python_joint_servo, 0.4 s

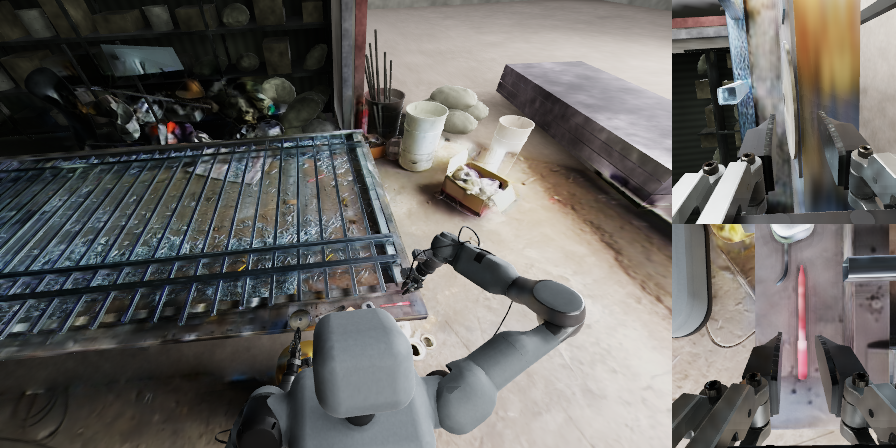R joints 63 27 -106 94 42 -15 -66, 444 -268 135, 0 34 -94, 100 0 0, 24. L joints 98 -54 -7 -110 65 21 -26, 376 191 1, 99 -14 -8, -8 1 -100, 27. Camera -120 38 1153, 70 -4 -71, -9 -100 -3
right.servo_j([1.094, 0.472, -1.857, 1.649, 0.739, -0.268, -1.158])
right.gripper.move(0.024)
left.servo_j([1.716, -0.938, -0.123, -1.915, 1.131, 0.362, -0.459])
left.gripper.move(0.027)

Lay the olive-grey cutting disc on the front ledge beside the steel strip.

right.gripper.move(0.025)
left.servo_j([1.710, -0.941, -0.125, -1.916, 1.130, 0.358, -0.471])
left.gripper.move(0.036)
